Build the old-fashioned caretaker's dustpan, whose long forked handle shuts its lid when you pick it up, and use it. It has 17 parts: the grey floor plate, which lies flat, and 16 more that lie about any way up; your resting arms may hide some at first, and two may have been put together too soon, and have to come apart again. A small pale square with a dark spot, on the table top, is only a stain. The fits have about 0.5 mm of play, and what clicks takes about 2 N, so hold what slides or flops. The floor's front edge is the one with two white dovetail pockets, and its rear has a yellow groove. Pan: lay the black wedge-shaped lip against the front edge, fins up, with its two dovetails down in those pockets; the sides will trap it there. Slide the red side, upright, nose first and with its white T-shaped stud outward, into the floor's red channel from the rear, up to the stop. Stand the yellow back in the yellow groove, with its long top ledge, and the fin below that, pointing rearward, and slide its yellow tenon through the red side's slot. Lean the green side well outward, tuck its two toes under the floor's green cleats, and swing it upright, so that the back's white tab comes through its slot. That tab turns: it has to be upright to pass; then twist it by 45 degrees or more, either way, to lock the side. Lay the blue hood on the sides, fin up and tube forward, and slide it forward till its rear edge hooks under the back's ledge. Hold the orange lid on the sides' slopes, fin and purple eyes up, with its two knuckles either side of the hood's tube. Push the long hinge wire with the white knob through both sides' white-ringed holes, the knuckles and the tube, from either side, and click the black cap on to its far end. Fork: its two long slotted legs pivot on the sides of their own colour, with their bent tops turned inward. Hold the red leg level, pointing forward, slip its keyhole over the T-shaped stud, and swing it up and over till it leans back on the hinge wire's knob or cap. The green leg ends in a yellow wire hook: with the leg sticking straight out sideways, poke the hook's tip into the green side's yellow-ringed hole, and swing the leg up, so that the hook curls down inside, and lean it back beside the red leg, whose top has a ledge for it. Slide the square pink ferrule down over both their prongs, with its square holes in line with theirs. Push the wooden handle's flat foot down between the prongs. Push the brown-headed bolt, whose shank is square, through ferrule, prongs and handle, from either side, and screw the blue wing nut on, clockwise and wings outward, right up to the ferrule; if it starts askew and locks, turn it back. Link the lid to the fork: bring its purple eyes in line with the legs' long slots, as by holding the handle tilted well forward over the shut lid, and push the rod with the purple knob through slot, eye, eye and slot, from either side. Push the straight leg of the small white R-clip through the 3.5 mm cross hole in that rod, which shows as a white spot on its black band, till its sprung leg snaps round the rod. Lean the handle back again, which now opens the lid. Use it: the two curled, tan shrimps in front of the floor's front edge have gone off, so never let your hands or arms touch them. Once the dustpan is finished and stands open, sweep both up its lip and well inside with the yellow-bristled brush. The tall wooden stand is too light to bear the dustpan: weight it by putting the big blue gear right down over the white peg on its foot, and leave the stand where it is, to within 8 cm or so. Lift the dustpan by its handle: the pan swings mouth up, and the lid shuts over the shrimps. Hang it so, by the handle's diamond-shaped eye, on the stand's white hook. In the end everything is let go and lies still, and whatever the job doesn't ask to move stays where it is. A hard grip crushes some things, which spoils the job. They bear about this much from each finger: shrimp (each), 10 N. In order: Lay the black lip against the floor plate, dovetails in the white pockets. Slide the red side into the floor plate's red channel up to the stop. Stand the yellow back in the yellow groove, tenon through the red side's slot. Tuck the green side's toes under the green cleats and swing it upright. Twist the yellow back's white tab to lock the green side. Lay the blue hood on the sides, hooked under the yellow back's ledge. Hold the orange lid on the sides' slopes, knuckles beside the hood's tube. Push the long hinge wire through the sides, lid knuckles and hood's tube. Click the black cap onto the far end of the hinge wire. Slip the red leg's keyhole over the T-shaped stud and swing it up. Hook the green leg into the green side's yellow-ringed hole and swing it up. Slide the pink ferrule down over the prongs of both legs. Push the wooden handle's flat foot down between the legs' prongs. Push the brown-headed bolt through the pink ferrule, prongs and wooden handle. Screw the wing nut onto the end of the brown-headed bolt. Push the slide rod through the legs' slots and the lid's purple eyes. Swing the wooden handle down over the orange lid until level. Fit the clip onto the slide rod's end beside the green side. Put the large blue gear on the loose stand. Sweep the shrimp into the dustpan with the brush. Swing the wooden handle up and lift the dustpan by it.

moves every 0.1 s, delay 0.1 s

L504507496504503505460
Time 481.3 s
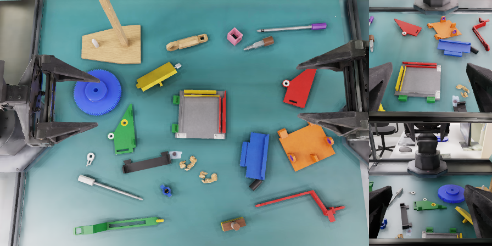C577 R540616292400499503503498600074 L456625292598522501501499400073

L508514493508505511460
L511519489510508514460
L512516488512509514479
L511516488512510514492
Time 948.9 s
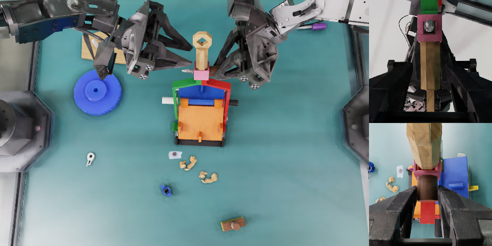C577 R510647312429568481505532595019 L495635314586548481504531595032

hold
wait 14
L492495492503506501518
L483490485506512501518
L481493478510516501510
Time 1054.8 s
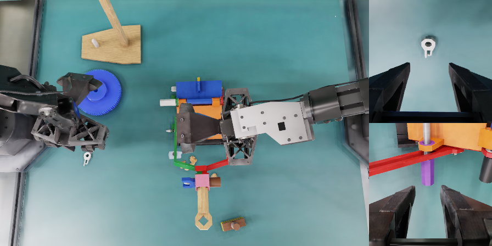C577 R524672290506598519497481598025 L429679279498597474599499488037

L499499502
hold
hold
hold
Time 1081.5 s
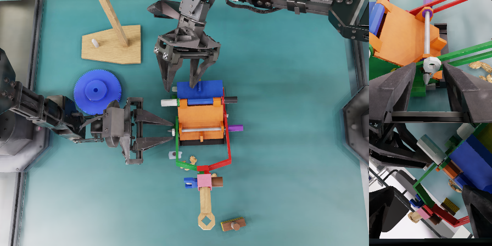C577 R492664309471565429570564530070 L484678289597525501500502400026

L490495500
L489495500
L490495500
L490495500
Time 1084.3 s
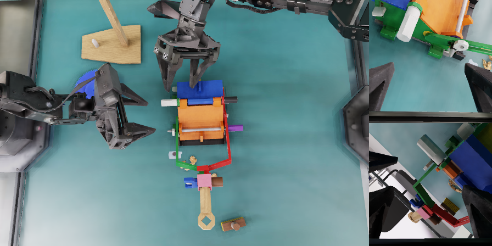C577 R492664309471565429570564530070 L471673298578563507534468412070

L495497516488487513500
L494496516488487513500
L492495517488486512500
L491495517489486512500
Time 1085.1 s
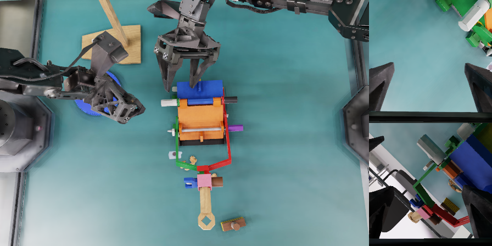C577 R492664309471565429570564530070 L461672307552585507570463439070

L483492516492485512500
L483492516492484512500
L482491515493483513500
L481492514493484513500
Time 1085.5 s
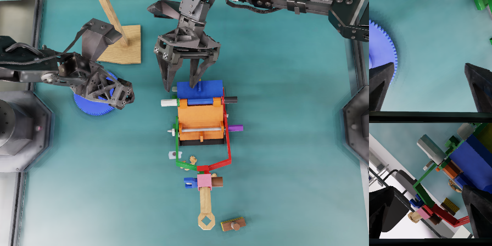C577 R492664309471565429570564530070 L452670311534594506587471461070

L480493514494484513500
L479494514495483513500
L478499513495484512500
L480503511496485511500
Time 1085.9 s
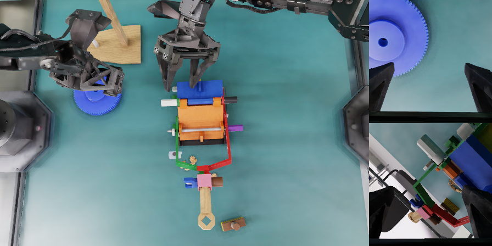C577 R492664309471565429570564530070 L444669314519598505596482479070

L486503510497489508500
L489506507498492507500
L491508506499494506500
L492509505499495505500
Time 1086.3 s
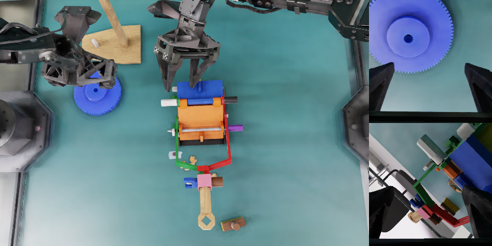C577 R492664309471565429570564530070 L438670316511599503599490492070

L493509503498496505500
L493509503498496505500
L493509503499496504500
L492510503499496505500
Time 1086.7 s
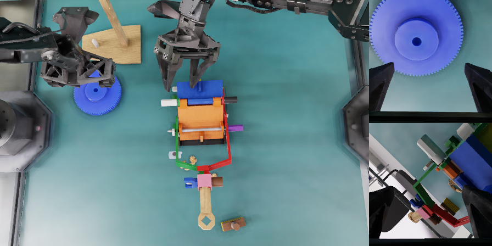C577 R492664309471565429570564530070 L436673316507600503600493497070

L493508503499496504500
L495507502499498504500
L498504502499499503500
L499503502
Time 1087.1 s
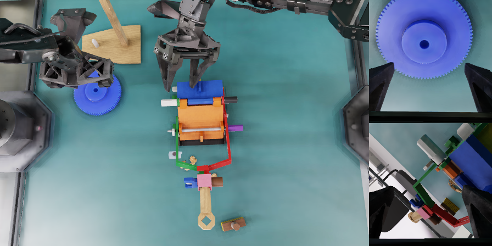C577 R492664309471565429570564530070 L434674317505600502600495500070

L499502502
L499502502
L499502501
L501501502
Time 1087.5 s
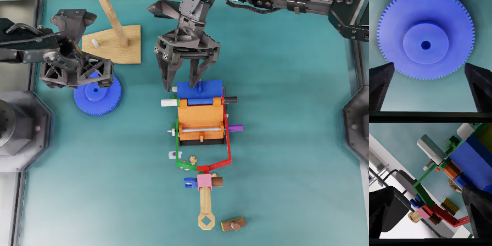C577 R492664309471565429570564530070 L434675317503600502600497501070

L502500502
L502499502
L501499502
hold
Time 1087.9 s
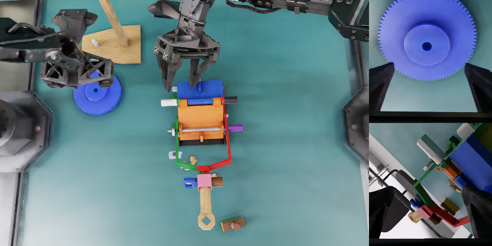C577 R492664309471565429570564530070 L434675317502600501600498501070

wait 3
L500508501
L500515501
L498514501
L496515499
L495515499
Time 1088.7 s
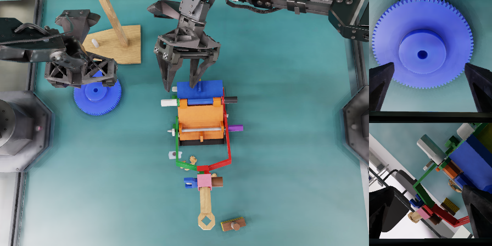C577 R492664309471565429570564530070 L435678318503600502600497501070

L495514499
L495512498
L495511498
L495510497
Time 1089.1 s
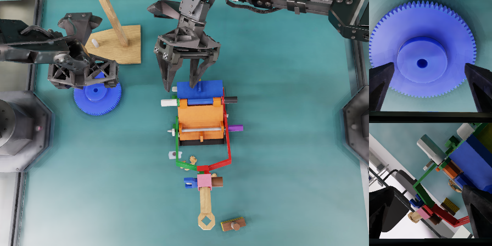C577 R492664309471565429570564530070 L435682319503600502600497502070

L495510497
L495511497
L495510496
L495507497
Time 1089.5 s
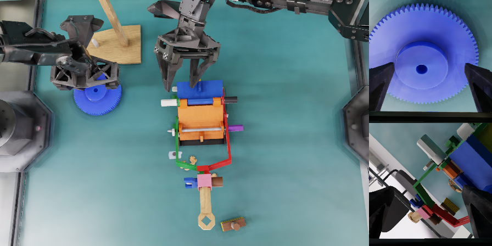C577 R492664309471565429570564530070 L435685319503600502600497502070

L495506497
L495505497
L495505497
L496505497
L495505497
L495505497
L495505497
L495505497
L495505497
L495505497
L495505497
L495505497
L495505497
L495501497
L495498497
L495500496
L496503497
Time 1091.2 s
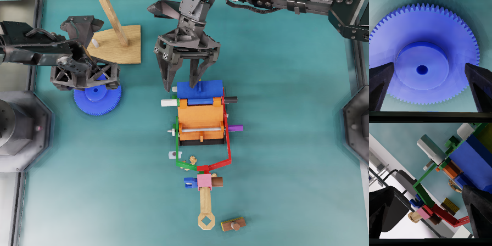C577 R492664309471565429570564530070 L435685319503600502600497502070

L497504498
L496506497
L496505497
L496505497
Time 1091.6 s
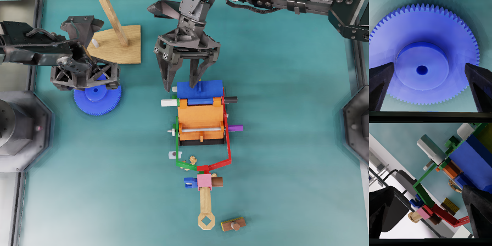C577 R492664309471565429570564530070 L435685319503600502600497502070

L496505497
L496505497
L496504497
L496504497
L496505497
L496505497
L496505497
L496504497
L496504497
L496505497
L496505497
L496505497500500501460
L496504497500500501460
L498504497499500500460
L497504495499501500461
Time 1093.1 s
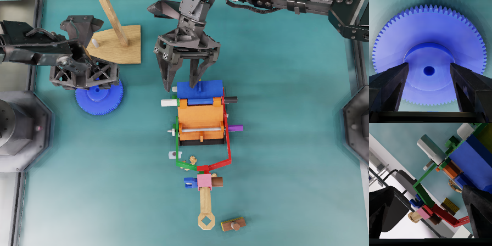C577 R492664309471565429570564530070 L434685319502600502600498502027

L500500500500500500474
L500500500500500500492
hold
hold
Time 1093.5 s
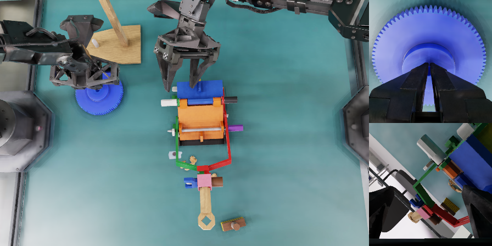C577 R492664309471565429570564530070 L434685319502600502600498502000

hold
L500500499500500500540
L500500499500500500540
L500500500500500500540
L500500500500500500540
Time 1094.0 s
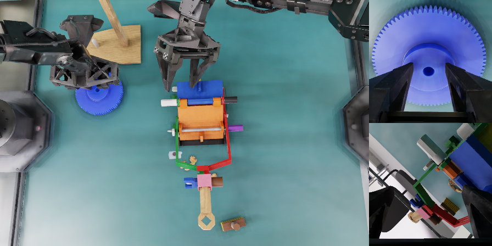C577 R492664309471565429570564530070 L434685319502600502600498502037

L500500500500500500526
L500500500500500500511
hold
hold
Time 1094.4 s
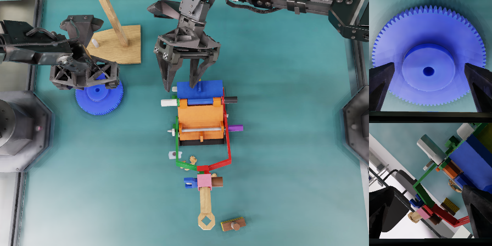C577 R492664309471565429570564530070 L434685319502600502600498502069

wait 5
L500491498
L501482495
L502474494499500499500
L503470492
L502479494
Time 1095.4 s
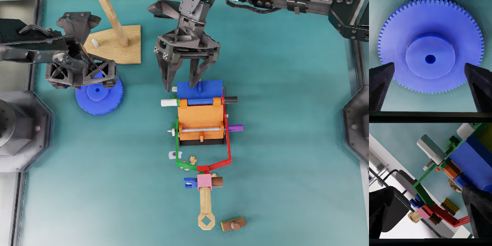C577 R492664309471565429570564530070 L434678318501600501600499502069

L502489497
L501496498
L502497500
L502498500
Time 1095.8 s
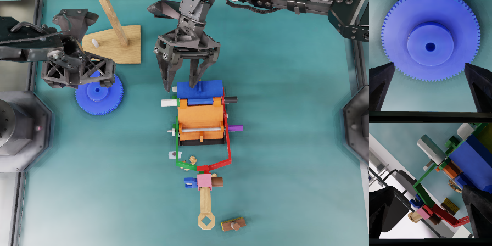C577 R492664309471565429570564530070 L434676317502600501600498502069

L502498500
L502498500
L501499500
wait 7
L499509500
L500516502
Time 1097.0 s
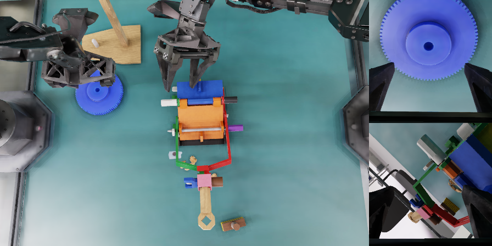C577 R492664309471565429570564530070 L435675317503600501600497502069

L498516501
L496516500
L495516500
L495515501
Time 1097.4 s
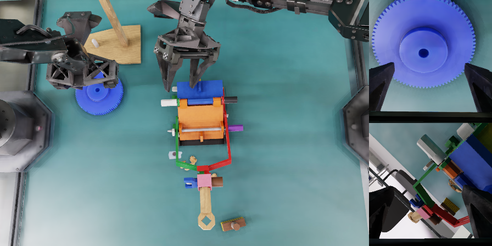C577 R492664309471565429570564530070 L436679317504600502600496502069

L495514501
L495513501
L494512500
L494511500
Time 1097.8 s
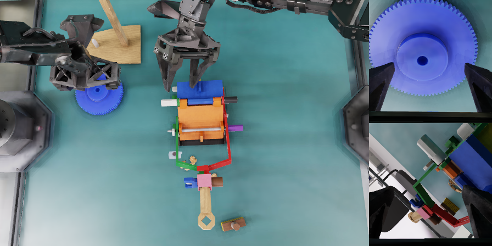C577 R492664309471565429570564530070 L436682318504600502600496502069

L494512500
L494511500
L494509499
L494507500
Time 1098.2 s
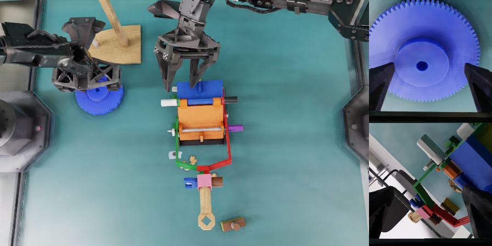C577 R492664309471565429570564530070 L436685318504600502600496501069

L494506500
L494506500
L494506500
L494506500
L494506500
L494506500
L494506500
L494506500
L494506500
L494506499
L494506500
L494502500
L494499500
L494501500
L496503501
L497505501
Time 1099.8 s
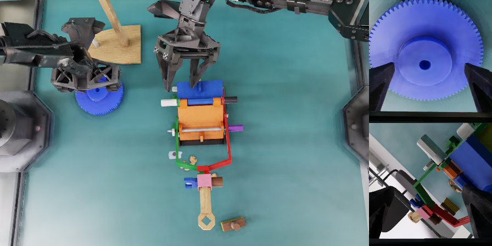C577 R492664309471565429570564530070 L435685317503600501600497501069

L496506501
L495507500
L494506500
L494505499
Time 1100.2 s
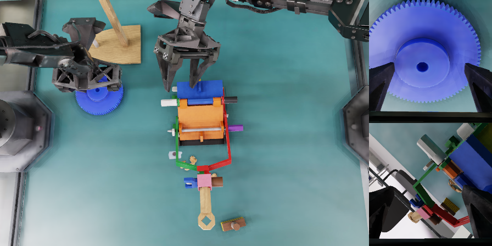C577 R492664309471565429570564530070 L436685318504600502600496501069

L495504500
L494504500
L494504500
L495503500
L498502500
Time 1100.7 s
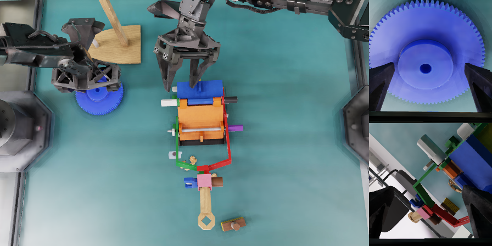C577 R492664309471565429570564530070 L435686318503600501600497502069

hold
hold
hold
hold
L500500500500500500460
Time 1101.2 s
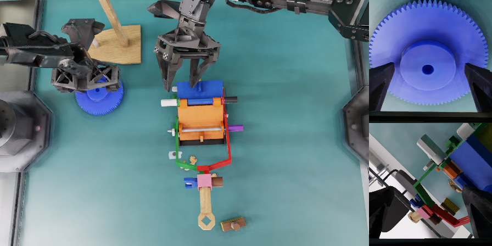C577 R492664309471565429570564530070 L434686318502600501600498502069

L500500500500500500460
L500500499500500500460
L500500499500500500460
L501500500500500500460
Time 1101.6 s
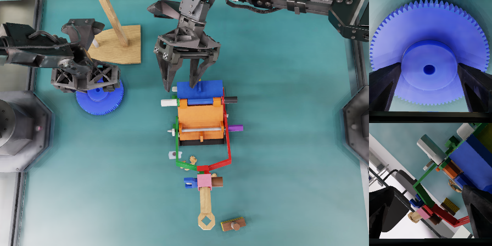C577 R492664309471565429570564530070 L434686318502600501600498502055

L500500500500500500460
L500492499
L500483499
L501475500
